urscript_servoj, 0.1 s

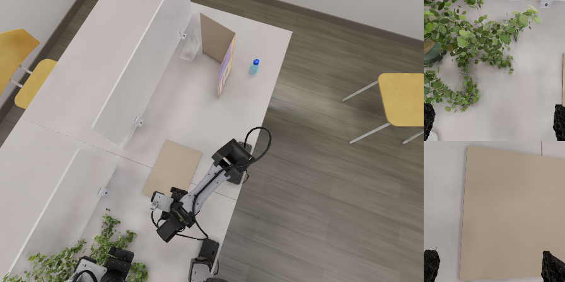R joints 66 101 71 -54 33 60, 223 37 96, 54 -15 -83, 0 -98 18, 80. L joints 12 76 98 -85 6 10, 271 271 308, 46 0 -89, 0 -100 0, 94. Camera 47 9 1059, 10 -27 -96, -94 -35 0
servoj([1.1488, 1.7634, 1.2424, -0.9405, 0.5838, 1.0522]) # right
rq_move(39) # right
servoj([0.2048, 1.3336, 1.7180, -1.4793, 0.1028, 0.1741]) # left
rq_move(0) # left

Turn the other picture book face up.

servoj([1.1620, 1.7996, 1.1845, -0.8531, 0.5851, 1.0666]) # right
